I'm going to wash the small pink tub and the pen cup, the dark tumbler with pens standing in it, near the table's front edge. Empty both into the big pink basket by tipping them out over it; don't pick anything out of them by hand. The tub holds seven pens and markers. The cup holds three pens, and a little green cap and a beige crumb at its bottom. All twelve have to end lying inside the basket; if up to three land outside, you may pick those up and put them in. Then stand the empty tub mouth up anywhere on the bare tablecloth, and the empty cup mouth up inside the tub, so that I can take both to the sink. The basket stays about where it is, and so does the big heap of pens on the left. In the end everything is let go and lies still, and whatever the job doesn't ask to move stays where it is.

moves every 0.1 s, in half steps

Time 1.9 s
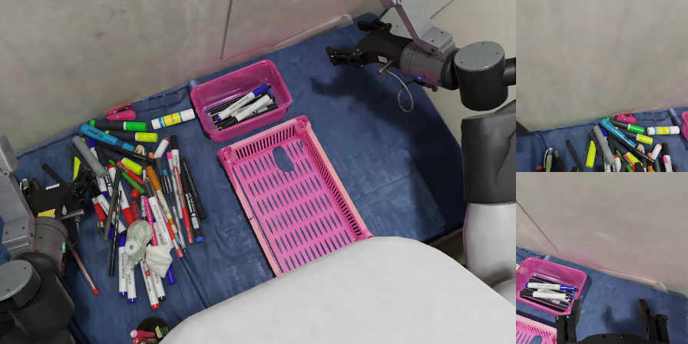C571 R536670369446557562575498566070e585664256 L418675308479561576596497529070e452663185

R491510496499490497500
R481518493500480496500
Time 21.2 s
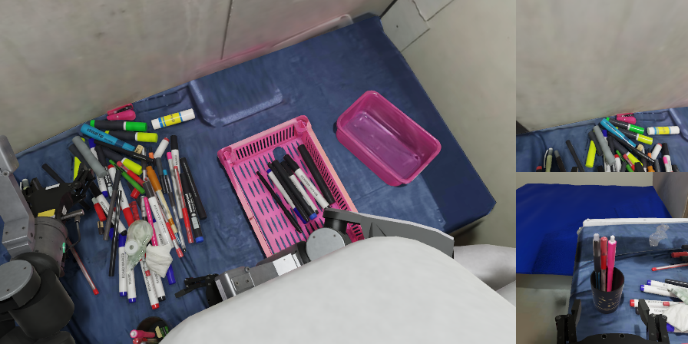C571 R468700253415538463460500592070e601657259 L418675308479561576596497529070e452663185

hold
hold
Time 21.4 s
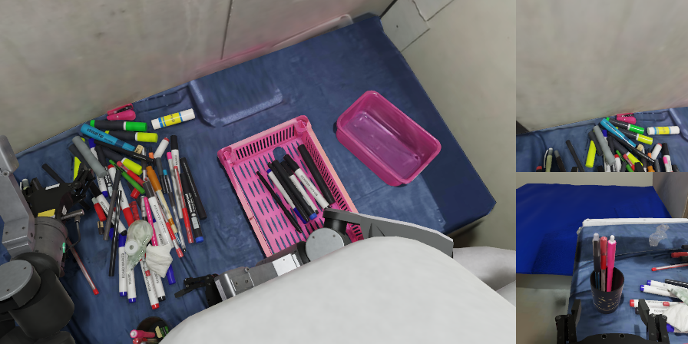C571 R468700253415537463461500592070e601657258 L418675308479561576596497529070e452663185

hold
hold
R491506496
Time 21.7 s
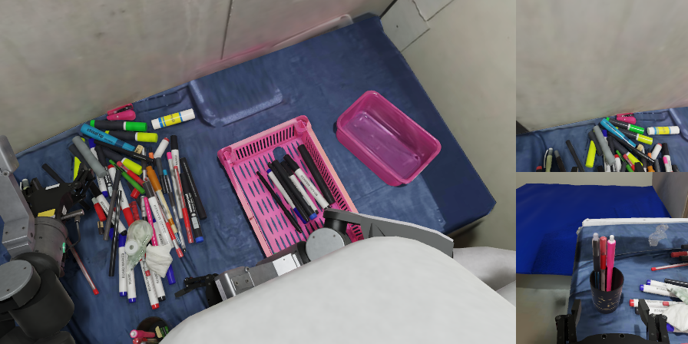C571 R468701253415538464461500592070e600658258 L418675308479561576596497529070e452663185

R480512491
R460522482
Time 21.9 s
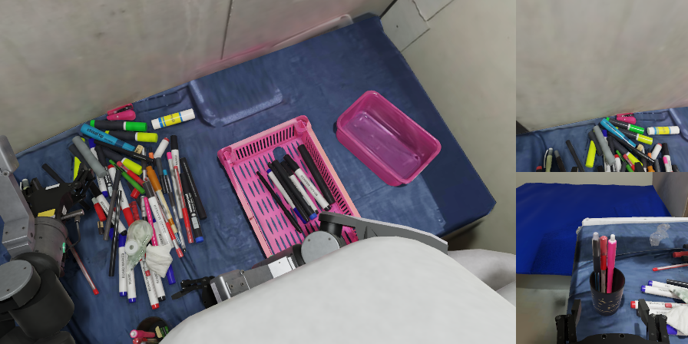C571 R466703252415538464461500592070e598659257 L418675308479561576596497529070e452663185

R447528477
R446528475
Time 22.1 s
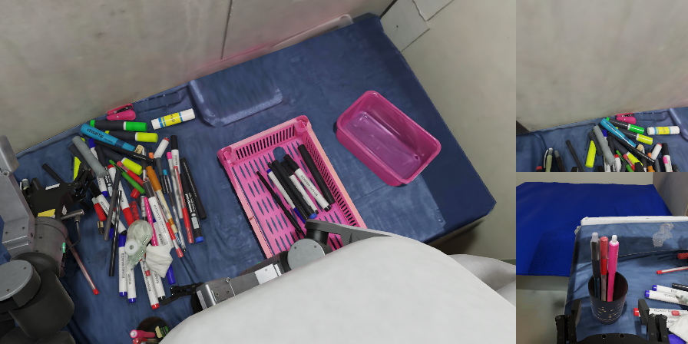C571 R460706250415538464461500592070e593661256 L418675308479561576596497529070e452663185

R450526479
R457526482
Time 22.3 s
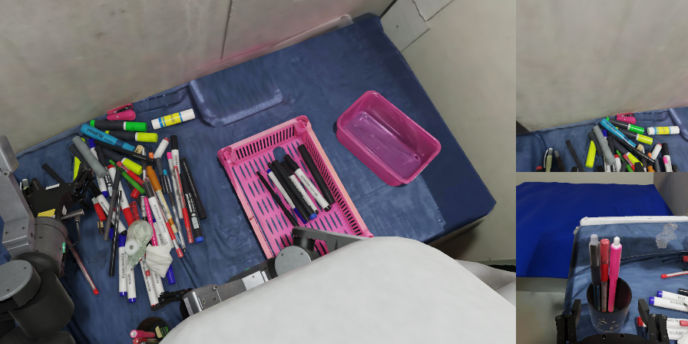C571 R456709248415538464461500592070e589663255 L418675308479561576596497529070e452663185

R461522484
R474516490
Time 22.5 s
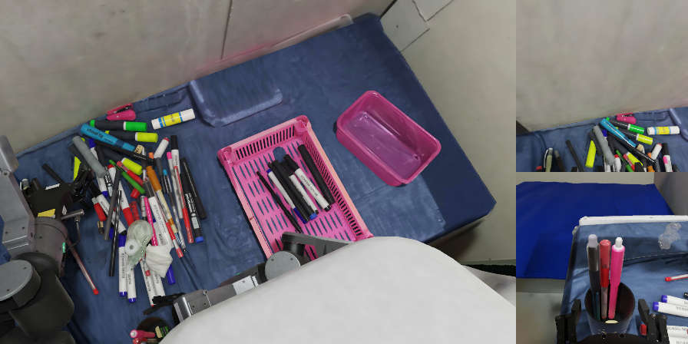C571 R453711246415538464461500592070e585664255 L418675308479561576596497529070e452663185

R483508494
R492504498
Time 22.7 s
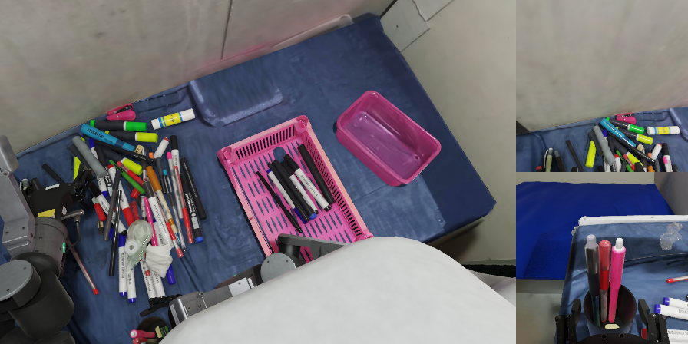C571 R451712246415538464461501592070e584665255 L418675308479561576596497529070e452663185

R496500498
hold
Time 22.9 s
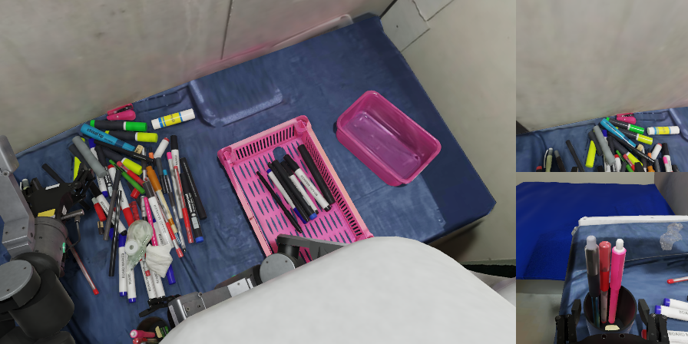C571 R451712246415537464461501592070e584665255 L418675308479561576596497529070e452663185

hold
R498500499502500501460
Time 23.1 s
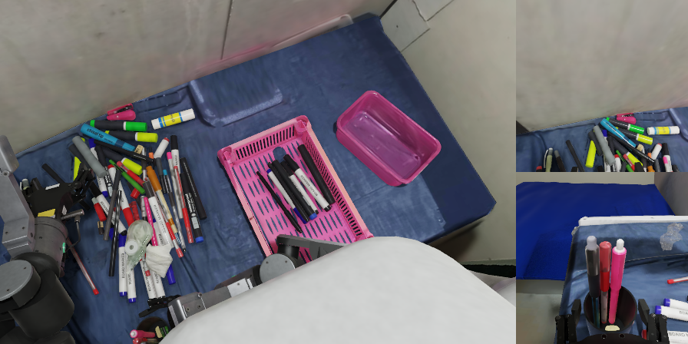C571 R451712246415537464461500592065e584665255 L418675308479561576596497529070e452663185

R500500500502500501460
R500500500500500500460
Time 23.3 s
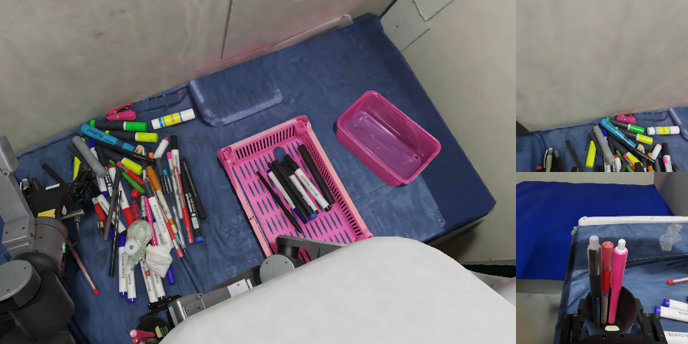C571 R451712246415537464461500592057e584665255 L418675308479561576596497529070e452663185

R500500500500500500460
R500500500500500500460
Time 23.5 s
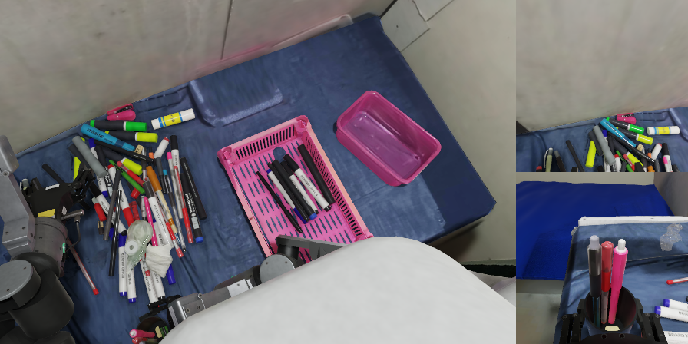C571 R451712246415537464461500592057e584665255 L418675308479561576596497529070e452663185

R500500500500500500460
R500484500
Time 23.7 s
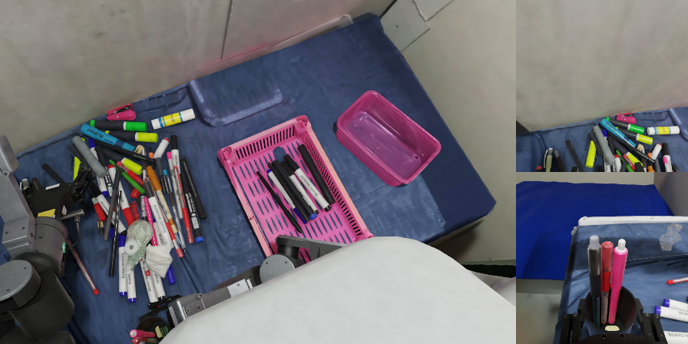C571 R451711246415538464461500592057e584665255 L418675308479561576596497529070e452663185

R500468500
R501434498
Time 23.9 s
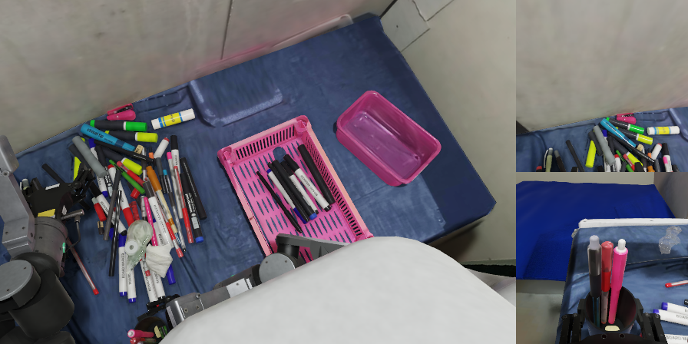C571 R451708246415538464461500592057e585664255 L418675308479561576596497529070e452663185

R500410500
R500416500
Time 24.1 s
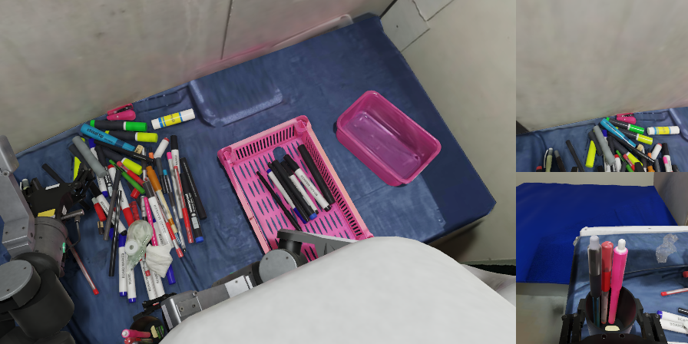C571 R451699246415538464461500592057e586664255 L418675308479561576596497529070e452663185

R500434500
R502468501
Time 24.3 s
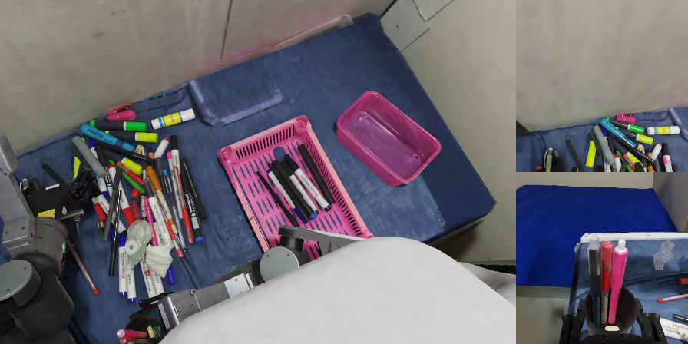C571 R451694246415538464461500592057e587664255 L418675308479561576596497529070e452663185

R500486500
hold
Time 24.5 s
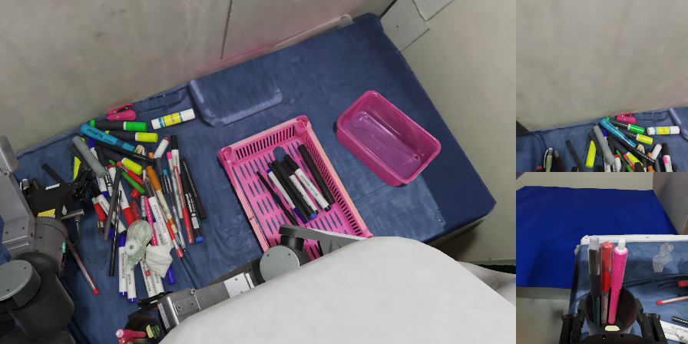C571 R451693246415538464461499592057e587664255 L418675308479561576596497529070e452663185

hold
hold
R514500517504498500490
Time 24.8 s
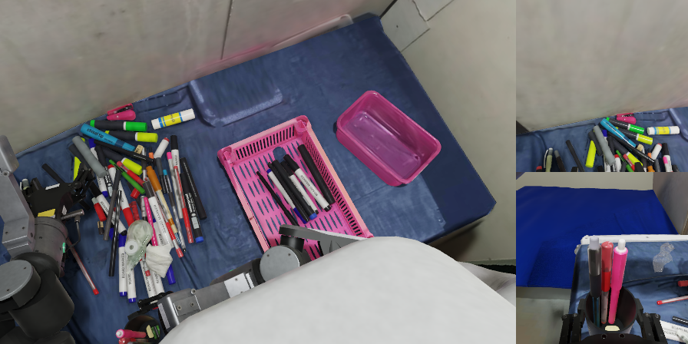C571 R452693246415538464460499592057e587663256 L418675308479561576596497529070e452663185

R528500535510496502490
R553500571522492504490
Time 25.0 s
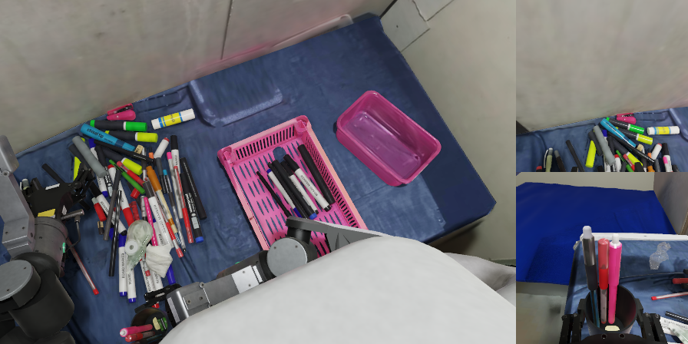C571 R455693250415538463458494591057e591662259 L418675308479561576596497529070e452663185

R575502594531488504490
R585502612536486503490
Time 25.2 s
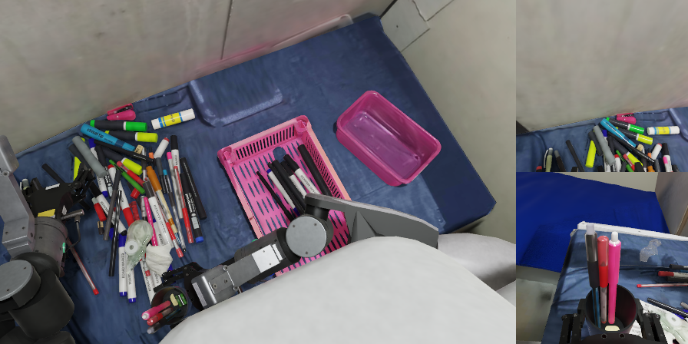C571 R463693259416541464454484587057e596658264 L418675308479561576596497529070e452663185

R587502613536486503490
R586504615536488503490
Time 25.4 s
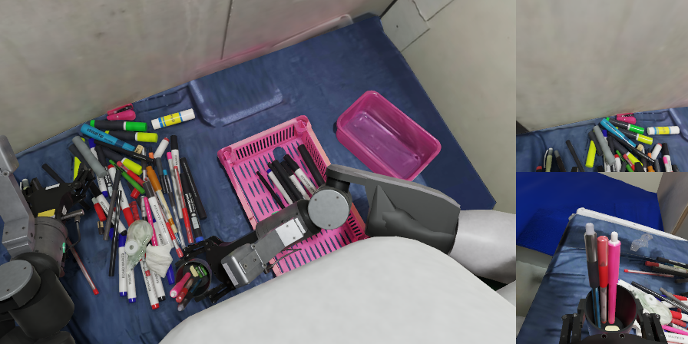C571 R472693270417544464450472582057e602653270 L418675308479561576596497529070e452663185

R587504613536488503490
R587506611535486501490
